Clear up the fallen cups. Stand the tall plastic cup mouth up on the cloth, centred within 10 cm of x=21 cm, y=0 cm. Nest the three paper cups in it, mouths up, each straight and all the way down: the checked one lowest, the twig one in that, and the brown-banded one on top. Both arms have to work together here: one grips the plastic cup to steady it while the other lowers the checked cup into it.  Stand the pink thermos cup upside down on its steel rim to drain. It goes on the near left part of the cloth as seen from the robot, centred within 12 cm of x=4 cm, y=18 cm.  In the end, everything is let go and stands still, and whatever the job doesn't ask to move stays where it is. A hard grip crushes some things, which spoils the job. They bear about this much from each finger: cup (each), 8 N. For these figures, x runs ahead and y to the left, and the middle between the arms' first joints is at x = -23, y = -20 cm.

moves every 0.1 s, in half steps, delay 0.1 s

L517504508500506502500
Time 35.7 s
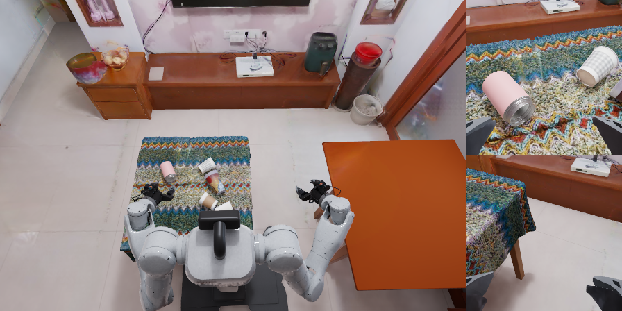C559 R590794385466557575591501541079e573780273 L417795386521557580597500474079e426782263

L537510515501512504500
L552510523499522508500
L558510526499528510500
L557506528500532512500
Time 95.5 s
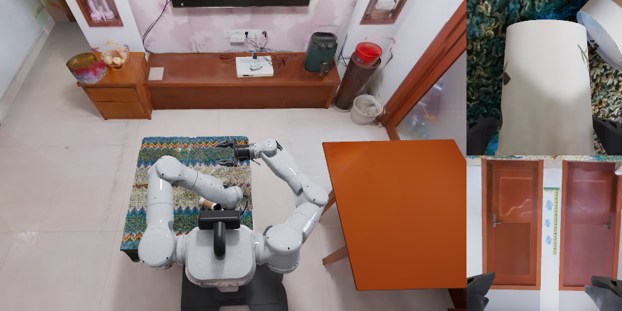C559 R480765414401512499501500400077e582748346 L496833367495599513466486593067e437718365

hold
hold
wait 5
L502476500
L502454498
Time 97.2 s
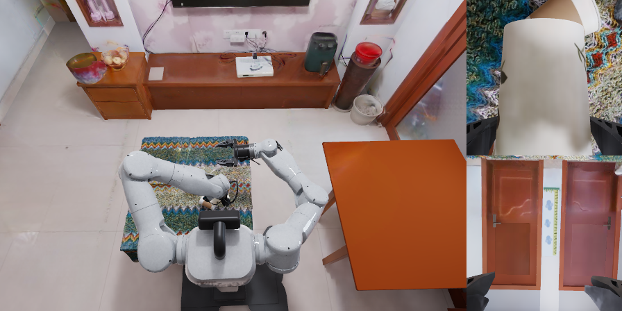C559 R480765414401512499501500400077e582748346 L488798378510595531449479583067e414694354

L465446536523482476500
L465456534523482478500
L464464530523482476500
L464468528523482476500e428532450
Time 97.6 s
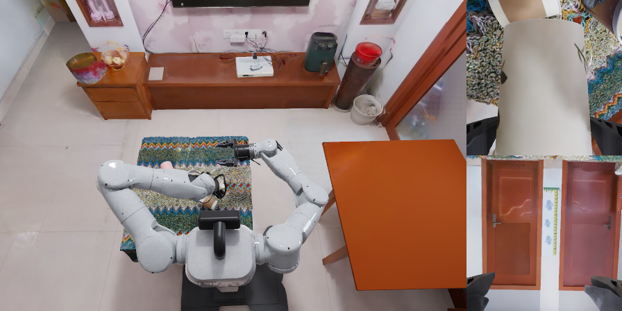C559 R480765414401512499501500400077e582748346 L481788386521585549435475572067e398695344

L463474526521482477500
L465480523521482477500
L463484522523482476500
L463488522523482476500
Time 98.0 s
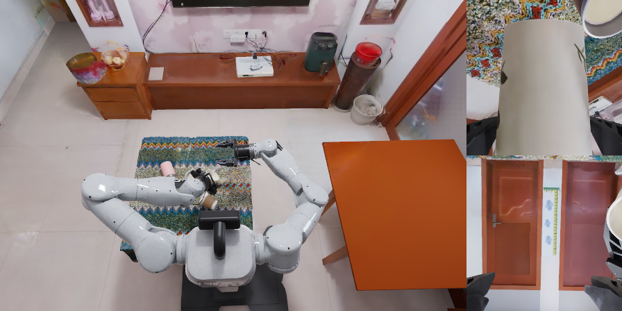C559 R480765414401512499501500400077e582748346 L474781393527570566422476558067e386702334

L460494520521484477500
L460496520521484477500
L458500518521484477500
L456502519523486476500
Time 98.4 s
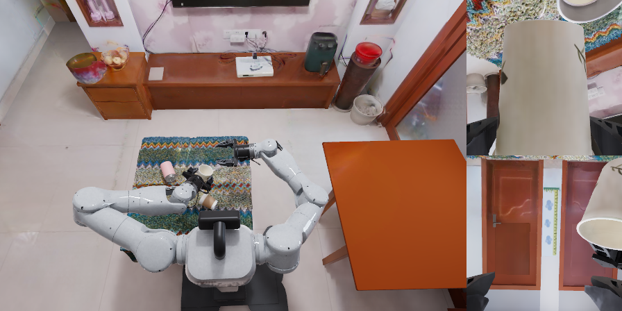C559 R480765414401512499501500400077e582748346 L467778398530551580413481545067e379710326

L453510521521484477500
L451516521521484477500
L450520519521486479500e491540481
L452526517518488483500e494536489
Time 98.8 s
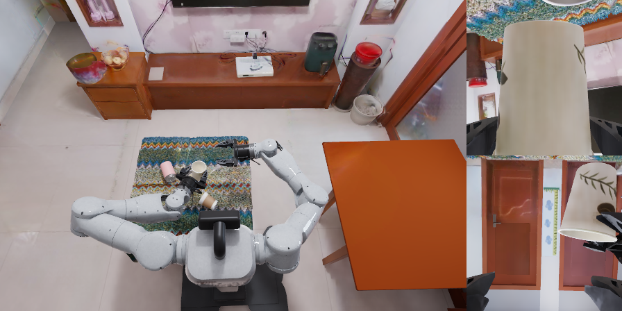C559 R480765414401512499501500400077e582748346 L457780403529528591406491533067e376717321

L462522514512490486500
L473520510510494488500
L483518507509494491500
L486520504505496495500
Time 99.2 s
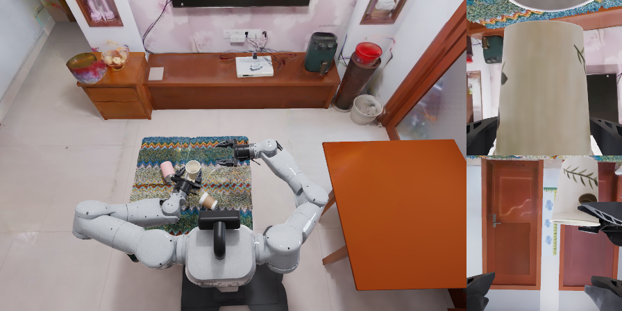C559 R480765414401512499501500400077e582748346 L452783405526520594404496528067e376721321

L490514503505498495500
L491510505505496495500
L493510505505498495500
L494508503505498495500
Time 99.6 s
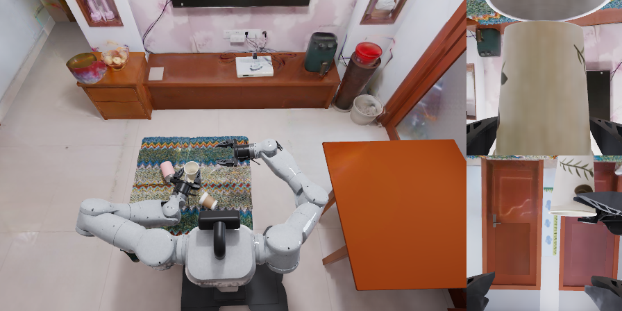C559 R480765414401512499501500400077e582748346 L450786406525515596403499526067e378724323

L492508503
L494508503503498495500
L497502505
hold
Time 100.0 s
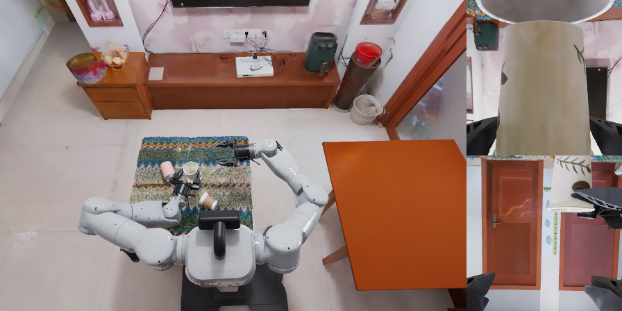C559 R480765414401512499501500400077e582748346 L449787406524513596403500525067e378725325

hold
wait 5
L500518500496500501500
L500538498492500499500
L502550498
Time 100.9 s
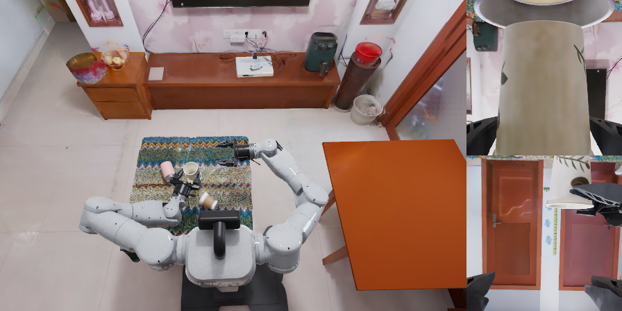C559 R480765414401512499501500400077e582748346 L449790406524515596403501524067e379726327

L500554498
L500552498
L500550498e511536506
L502540498e506534497
